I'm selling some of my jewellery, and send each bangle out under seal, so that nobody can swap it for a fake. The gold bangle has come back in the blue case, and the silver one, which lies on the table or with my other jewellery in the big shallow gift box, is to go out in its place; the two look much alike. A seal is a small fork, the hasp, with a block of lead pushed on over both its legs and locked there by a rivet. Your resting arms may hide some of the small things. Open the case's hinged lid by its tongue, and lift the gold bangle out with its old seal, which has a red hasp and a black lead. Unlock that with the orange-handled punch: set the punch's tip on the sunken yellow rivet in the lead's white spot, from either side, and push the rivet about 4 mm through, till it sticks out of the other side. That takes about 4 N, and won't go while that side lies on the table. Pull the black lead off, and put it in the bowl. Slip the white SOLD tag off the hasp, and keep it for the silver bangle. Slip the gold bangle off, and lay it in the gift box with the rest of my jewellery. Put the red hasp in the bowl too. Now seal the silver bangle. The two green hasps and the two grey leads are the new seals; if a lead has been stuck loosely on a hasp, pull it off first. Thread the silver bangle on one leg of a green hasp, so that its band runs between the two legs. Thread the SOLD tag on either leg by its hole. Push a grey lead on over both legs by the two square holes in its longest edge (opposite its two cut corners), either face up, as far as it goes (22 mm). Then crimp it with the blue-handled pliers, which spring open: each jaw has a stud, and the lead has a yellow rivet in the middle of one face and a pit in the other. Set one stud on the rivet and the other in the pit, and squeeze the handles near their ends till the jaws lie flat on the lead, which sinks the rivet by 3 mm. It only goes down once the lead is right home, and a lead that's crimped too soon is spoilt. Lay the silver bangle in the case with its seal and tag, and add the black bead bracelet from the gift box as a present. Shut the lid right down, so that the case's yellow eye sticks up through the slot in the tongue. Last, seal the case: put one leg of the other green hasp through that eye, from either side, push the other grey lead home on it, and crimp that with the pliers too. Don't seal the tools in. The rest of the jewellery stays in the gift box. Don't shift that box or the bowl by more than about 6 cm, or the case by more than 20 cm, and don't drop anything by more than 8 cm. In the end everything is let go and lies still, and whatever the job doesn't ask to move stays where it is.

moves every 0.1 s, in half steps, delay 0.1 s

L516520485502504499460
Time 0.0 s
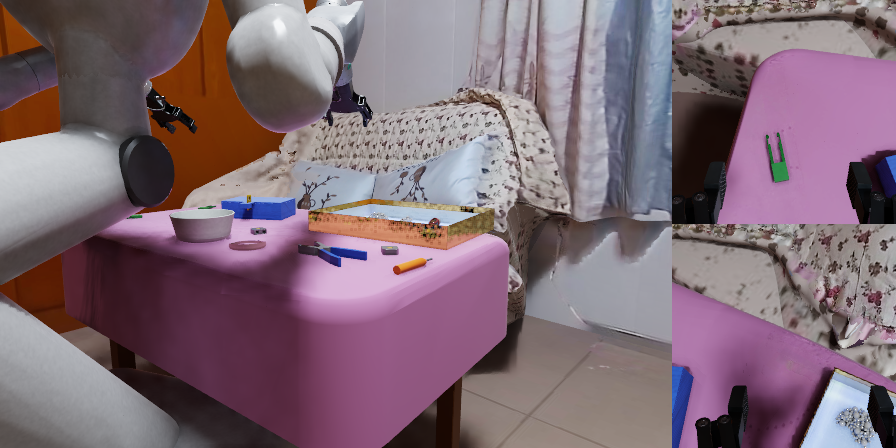C510 R508490515515558580598503479070e488482390 L404493557539558571587501451064e334482449

L534538467503506497460
L541554455501508498460
L539554455501508498461
L539554455499510498473e481490477
L539554455499510498490e482492480
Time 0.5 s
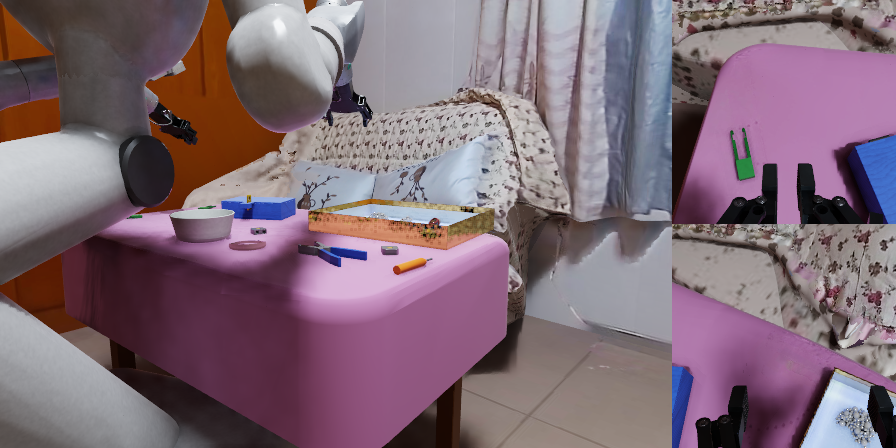C510 R508490515515558580598503479070e488482390 L414504547546555570583500445000e331481443

L537552456501508498500
L539554455501508498500
L539554455501508498500
L539552455501508498500
L541552455501508498500
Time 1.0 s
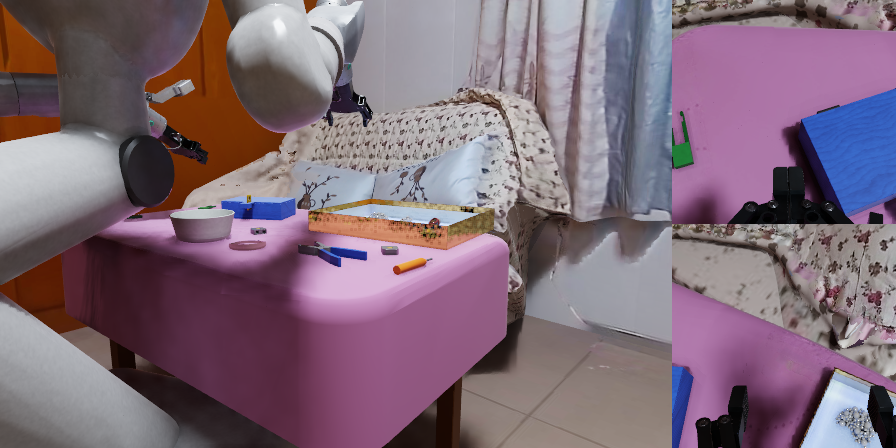C510 R508490515515558580598503479070e488482390 L422515538552552568580500440000e330480439

L541552457501508498500
L541552457501508498500
L541550457501510498500
L541550455501510498500
L541548457503508497500
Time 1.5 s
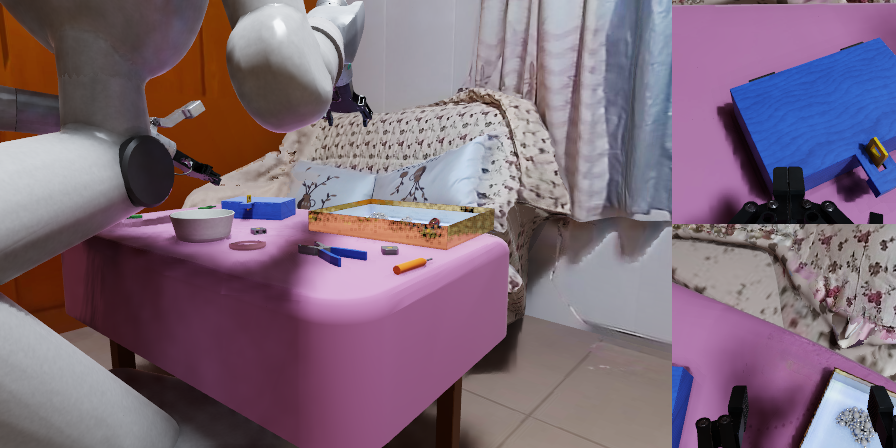C510 R508490515515558580598503479070e488482390 L433527528558548566575500434000e332481437

L541548457503508497500
L539546462501508498500
L524528476
L522520481501504498500
L522520481
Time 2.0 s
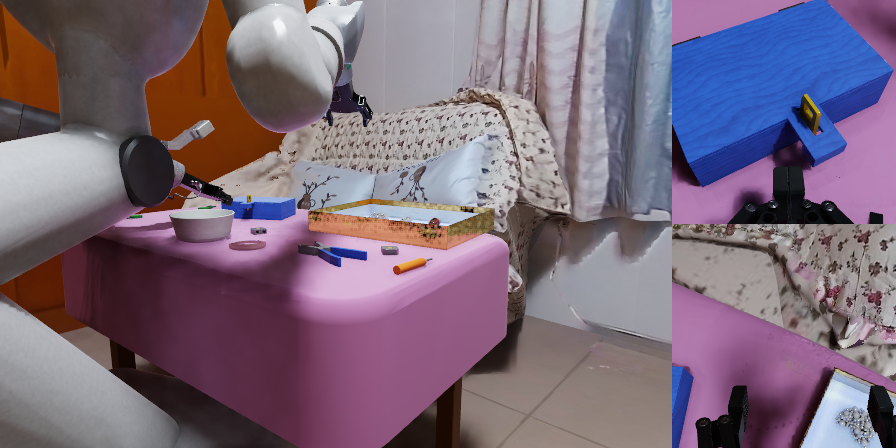C510 R508490515515558580598503479070e488482390 L440536520563545563571500430000e335482436

L521524479501504498500
L517516487
L514514490
L514510490500502500500
L512508490
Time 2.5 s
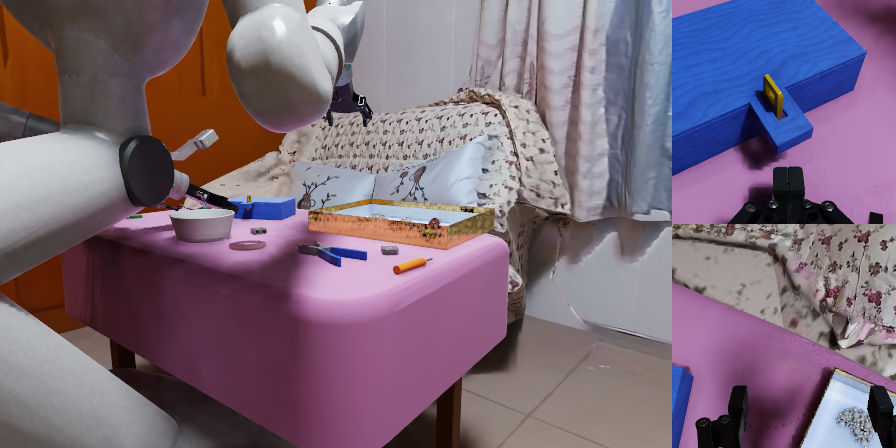C510 R508490515515558580598503479070e488482390 L444541516564544562570500428000e338483436

L510508493502502499500
L510508493
L508508493501502498500
L507504496
L504502499
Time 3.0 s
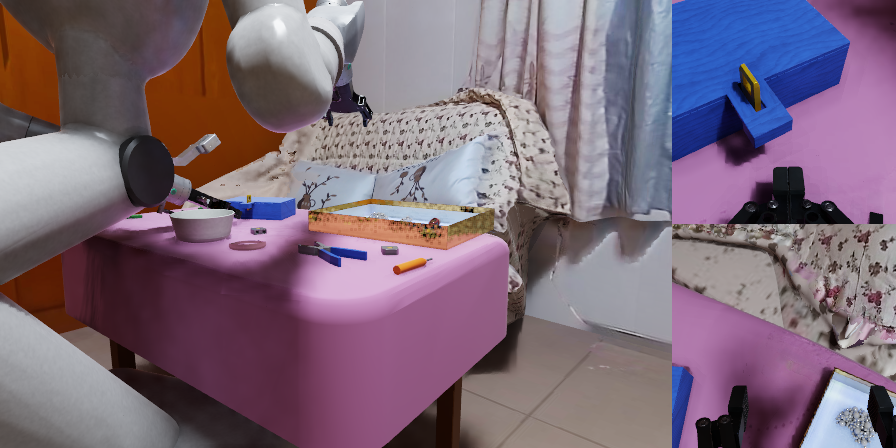C510 R508490515515558580598503479070e488482390 L446543514566543562569500427000e339483436

hold
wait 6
L506508513
L512514528
L513506538
L512496540
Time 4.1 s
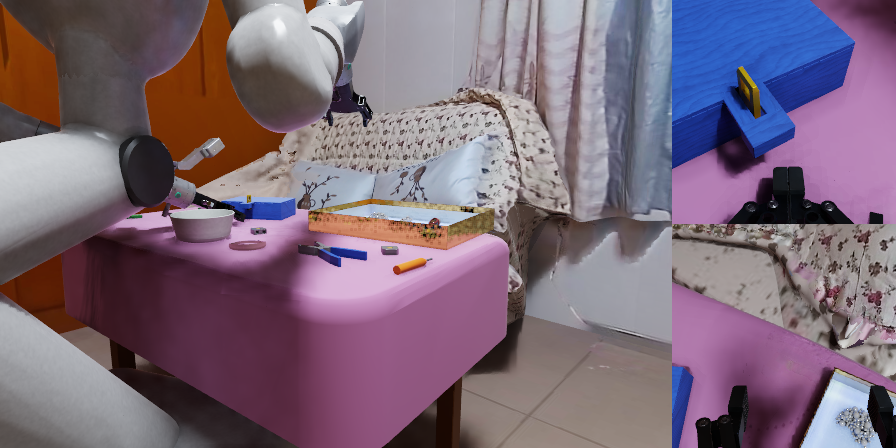C510 R508490515515558580598503479070e488482390 L448544518566543562568500427000e341484438

L505470526
L501446510
L500438506
L498440507
L500440515
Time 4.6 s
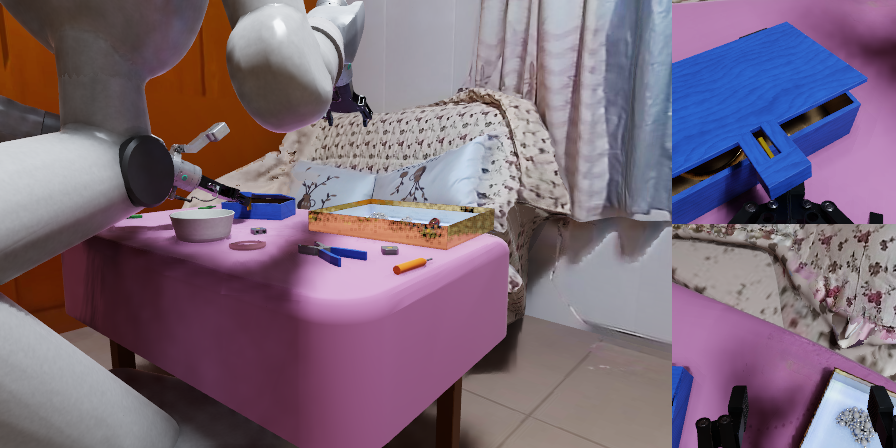C510 R508490515515558580598503479070e488482390 L450533522566543561568500427000e341484440

L501442518
L504442526
L505442532
L507444540
L509446543
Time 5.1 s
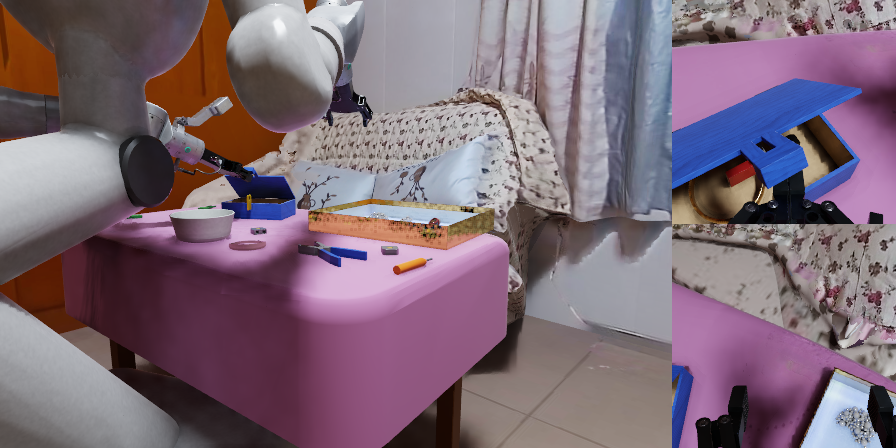C510 R508490515515558580598503479070e488482390 L451520528566544561568500427000e342485443

L512450547
L514454548501502498500
L515460552
L513466559
L516474560
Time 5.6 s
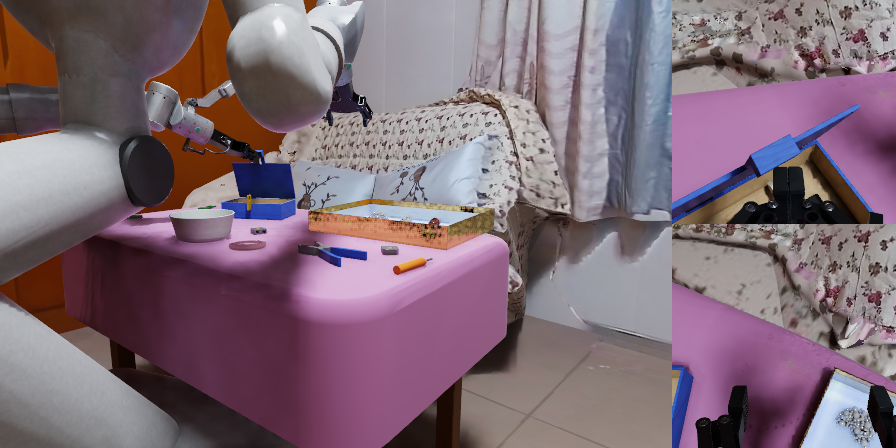C510 R508490515515558580598503479070e488482390 L454510539567543561567499426000e347486452

L516478560
L516486560
L514492561
L512498555
L512500547
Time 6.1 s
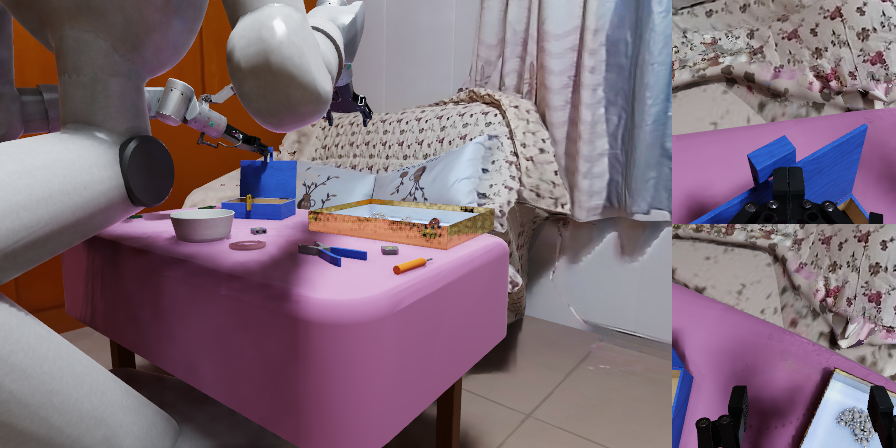C510 R508490515515558580598503479070e488482390 L458508554567543561567500426000e353485461

L507500529
L499498502
L495500483
L491502478
L492502481
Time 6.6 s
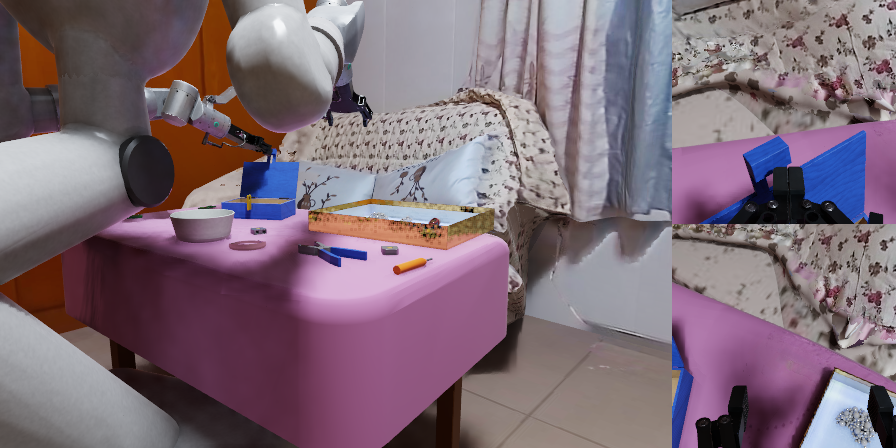C510 R508490515515558580598503479070e488482390 L459508554567542561568499426000e354485463

L491502484
L494502485
L492504486
L494502485
L493502490
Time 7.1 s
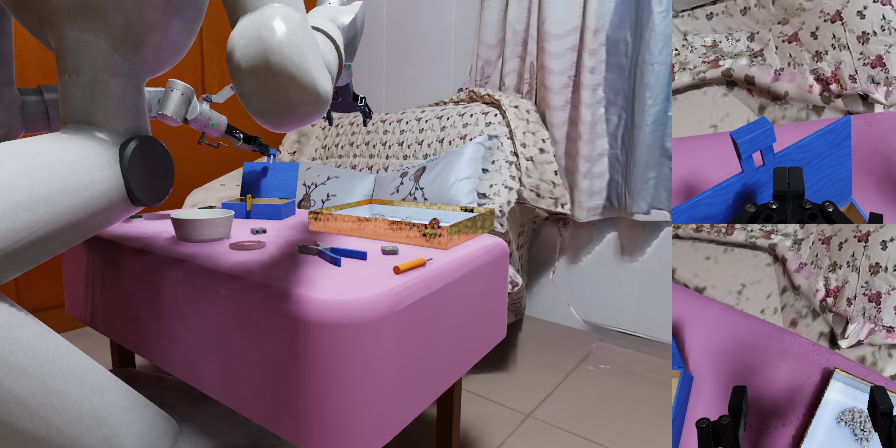C510 R508490515515558580598503479070e488482390 L458508551567542561568499426000e352485460

L496502495
L496502499
hold
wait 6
R501516475499500502460 L494508495500510506522
R502532449495502506460 L491514490499520511522
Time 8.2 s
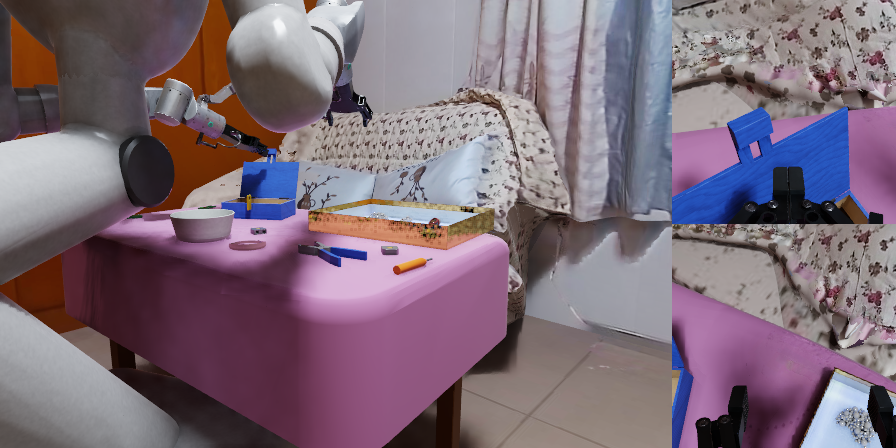C510 R508491513515558580598504479058e488481386 L457509549568544559565500424004e350485461

R502542435494502508471 L488512493500522513517
R502540435494502508489 L490512493498522513500
R507540431493504506500e501468425 L490514493498522513500
R506538434493504506500e501464427 L488514495498520515500
R509540431491504505500 L490516495498520515500
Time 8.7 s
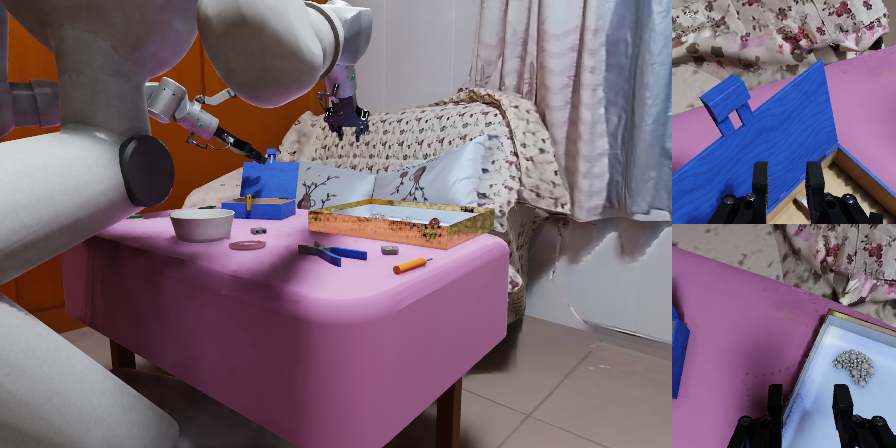C510 R509501497513563577597509476029e485475371 L454513546572554543548505413021e343481470

R509536431493506504500 L493514496498522513500
R509534431493506504500 L489518497498522515500
R509534431491506505500 L489518499500522515500
R511534432493508504500 L491516497500522515500
R511532432493510504500 L489516499500522515500
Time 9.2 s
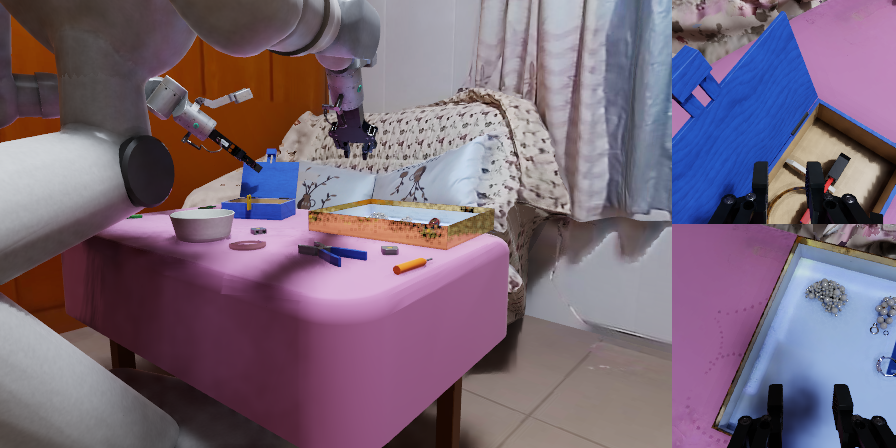C510 R512509481515567573595512470029e481467357 L452518543572564526528507404021e340475480

R513532430491510505500 L491516498498522515500
R513530431492510502500e481458458 L492518500498520515500
R513530431492510502500e480458460 L492516500500520513500
R513532430490510503500 L492518500500522513500
R515530431492512502500 L490518501500522515500
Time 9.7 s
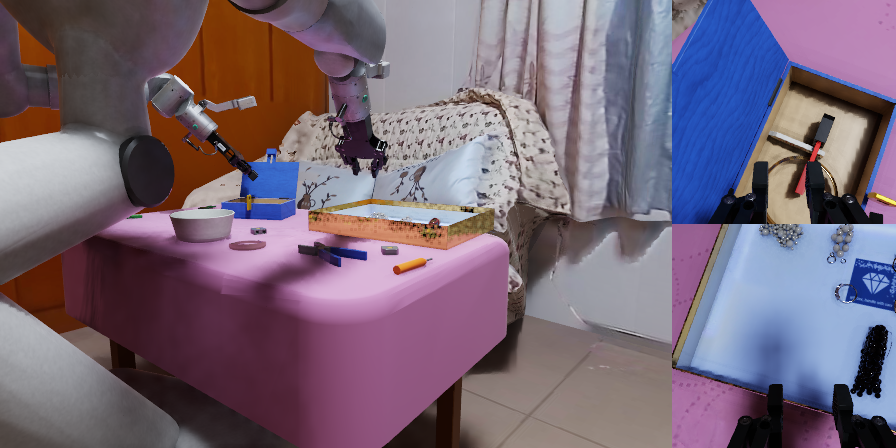C510 R515516464519572566591511461029e474457347 L450524541567573510507507401021e341469489

R515530429492514502500 L492516502500522515500
R514532427490514501500 L494518502500522515500
R515532429490514501500 L494518502500520515500
R515532431492514500500 L498516499498520513500
R515532429492514500500 L496516499498522513500
